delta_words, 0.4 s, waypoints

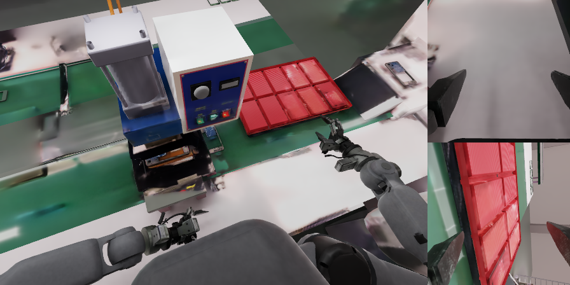R 448 749 489, -28 36 89, -11 -93 34, 87. L -8 798 96, 77 57 28, 34 -1 -94, 87. Camera 880, 0 88 47, 100 0 0

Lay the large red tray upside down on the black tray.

done
